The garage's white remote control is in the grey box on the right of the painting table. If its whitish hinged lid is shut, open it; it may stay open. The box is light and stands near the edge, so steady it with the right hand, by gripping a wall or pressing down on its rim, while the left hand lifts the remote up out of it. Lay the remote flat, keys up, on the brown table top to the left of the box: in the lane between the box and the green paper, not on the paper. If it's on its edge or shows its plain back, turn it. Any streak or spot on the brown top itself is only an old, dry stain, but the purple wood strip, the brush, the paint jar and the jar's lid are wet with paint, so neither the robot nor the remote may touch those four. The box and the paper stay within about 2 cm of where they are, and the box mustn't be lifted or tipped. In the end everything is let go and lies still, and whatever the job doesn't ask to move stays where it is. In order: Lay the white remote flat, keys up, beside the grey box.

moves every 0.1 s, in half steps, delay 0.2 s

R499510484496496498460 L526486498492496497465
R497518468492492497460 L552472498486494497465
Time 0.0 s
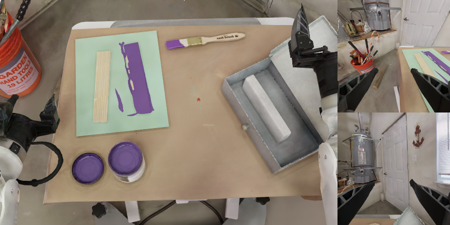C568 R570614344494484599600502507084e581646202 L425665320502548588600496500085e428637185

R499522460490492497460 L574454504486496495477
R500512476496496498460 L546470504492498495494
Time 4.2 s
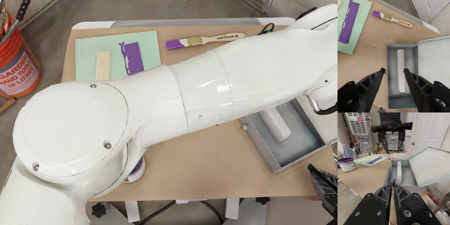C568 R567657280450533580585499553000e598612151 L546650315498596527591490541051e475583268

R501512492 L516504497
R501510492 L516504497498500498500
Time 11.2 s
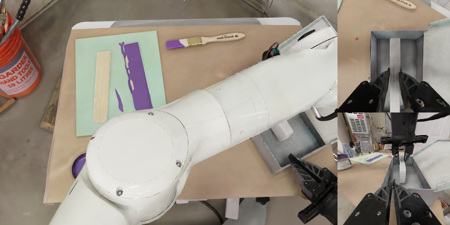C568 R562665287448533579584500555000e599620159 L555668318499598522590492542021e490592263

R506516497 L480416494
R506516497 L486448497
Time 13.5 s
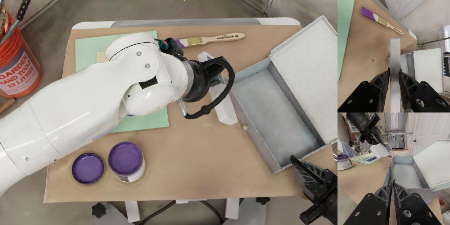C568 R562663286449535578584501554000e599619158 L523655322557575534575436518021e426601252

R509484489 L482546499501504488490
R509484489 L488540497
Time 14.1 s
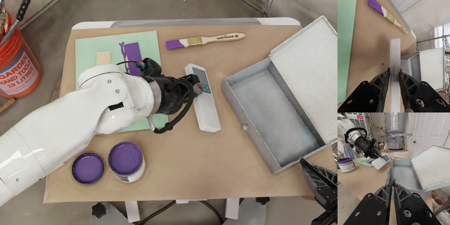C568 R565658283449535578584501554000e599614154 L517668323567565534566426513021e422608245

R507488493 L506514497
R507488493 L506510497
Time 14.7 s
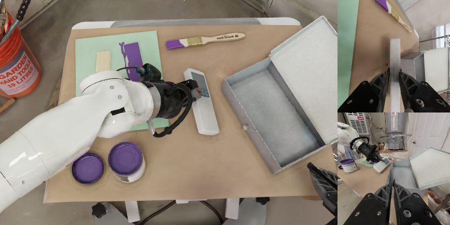C568 R567654280449535578584501554000e599611151 L517672323567565534566426513021e423609245

L506502497e504510496
L504502496
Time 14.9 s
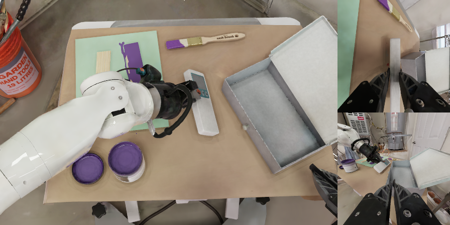C568 R567654279449535578584501554000e598610150 L517673323567565534566426513021e423610245

L506500499
L506500499
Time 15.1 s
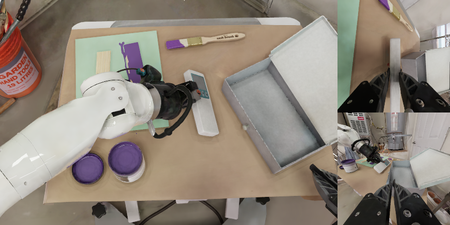C568 R567654279449535578584501554000e598610150 L517673322567566534566426513021e423610245

hold
hold
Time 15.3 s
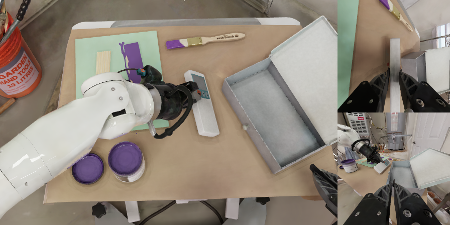C568 R567654279449535579584501554000e598610150 L518674322568565534566426513021e423611244

hold
R502500502500500500540 L500500500500500500516
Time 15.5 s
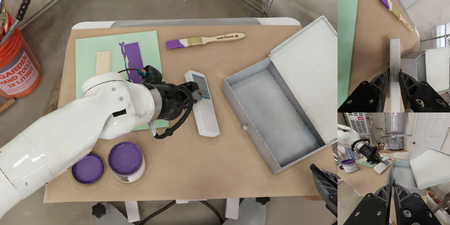C568 R567653279449535579584501554000e598610150 L518674322568565534566426513021e423611244

R500500502500500500540 L500500500500500500516
R500500500500500500540 L500500500500500500512
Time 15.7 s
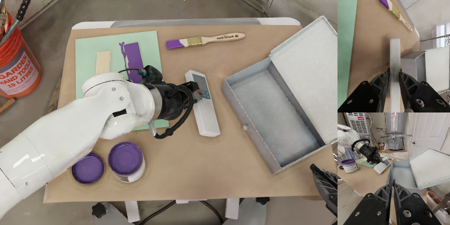C568 R567653279449535579584501554005e598610150 L518673322568565534565425513022e423611244

R500502500500500500540
R500502500500500500540
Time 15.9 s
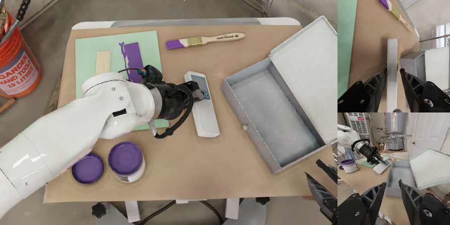C568 R567653279449535579584501554036e598610150 L518673322568565534565425513034e423611244

R500502500500500500528
R500500500500500500512
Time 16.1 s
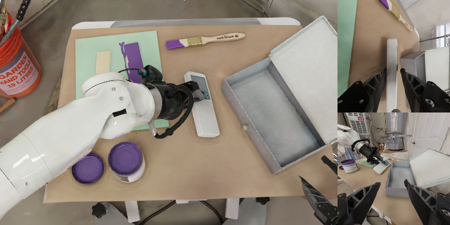C568 R567653279449535579584501554065e598610150 L518673322568565534565425513035e423611244

hold
hold
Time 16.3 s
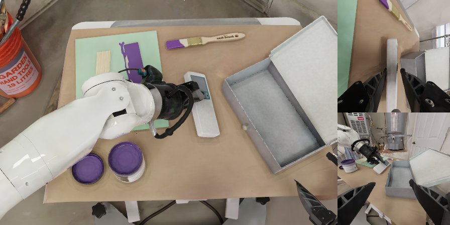C568 R567653279449535579584501554083e598610150 L518673322568565534565425513035e423611244

hold
hold
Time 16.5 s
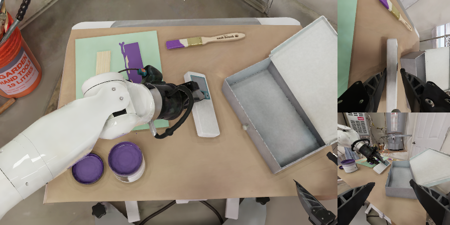C568 R567653279449535579584501554084e598610150 L518673322568565534565425513035e423611244

L488500497
L476498494
L466496495
L468496495500502500500
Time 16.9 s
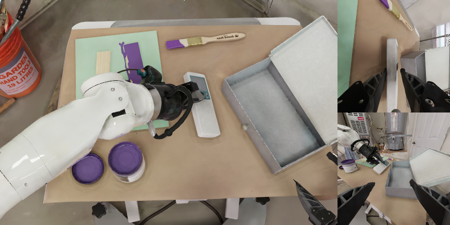C568 R567653279449535579584501554084e598610150 L517673322568565534565425513035e422610244

L472486496500500504500
L472476498500498506500
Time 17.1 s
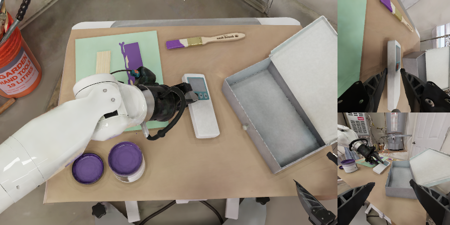C568 R567653279449535579584501554084e598610150 L514673321568565534566426513035e421610243

L482448499497496512500
L486438501497494518500
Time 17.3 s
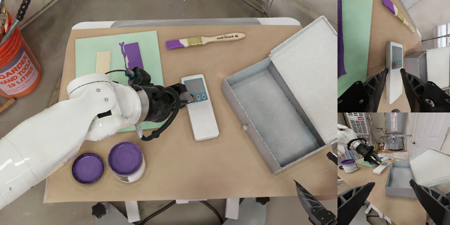C568 R567653279449535579584501554084e598610150 L511672320567567533567427513035e419608242

L498432504499496514500
L498464502499498508500
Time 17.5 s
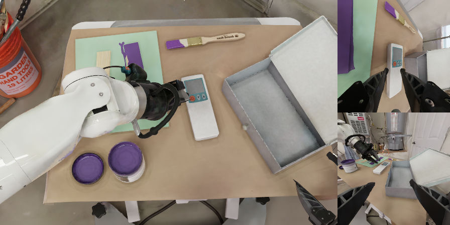C568 R567653279449535579584501554084e598610150 L509668320562571533571431516035e417606242

L496472502500498506500
L494472500497496508500e502496502
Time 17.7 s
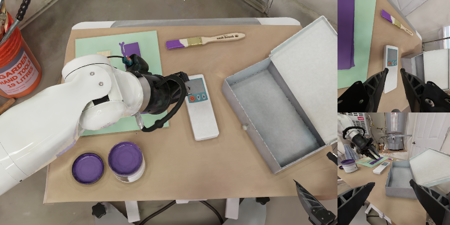C568 R567653279449535579584501554084e598610150 L509662320559574533573434517035e417603243

L496466502499496508500e502496504
L502472500
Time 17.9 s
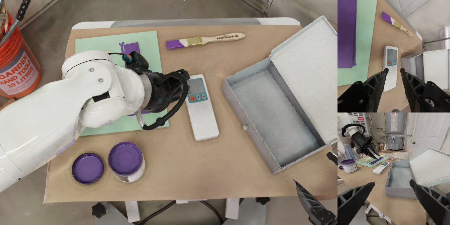C568 R567653279449535579584501554084e598610150 L508660320556576533575437519035e417602244

L502478500500500504500
L498480502498498504500
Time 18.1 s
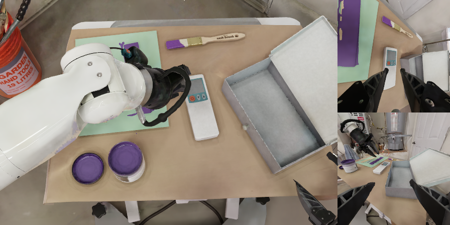C568 R567653279449535579584501554084e598610150 L508657320554578533576439520035e417602244

L500480502500498504500
L500482502500498504500
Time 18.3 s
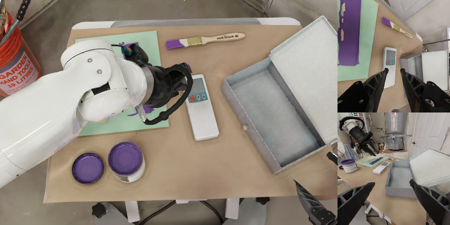C568 R567653279449535579584501554084e598610150 L508656320553578533577440520035e417602244

L500482500500500504500
L500486500
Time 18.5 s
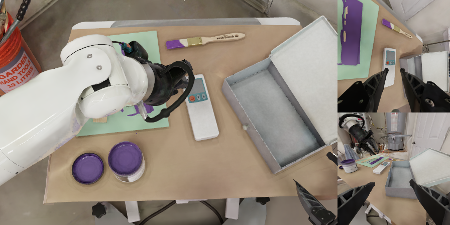C568 R567653279449535579584501554084e598610150 L507654320551579533578441521035e417601245

L500492500
hold
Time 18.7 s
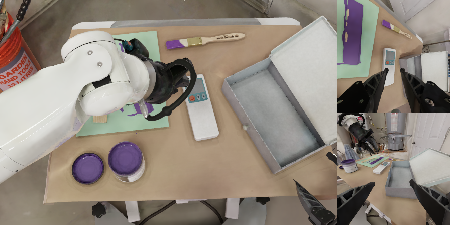C568 R567653279449535579584501554084e598610150 L507652320550580533579442522035e418600246

hold
hold
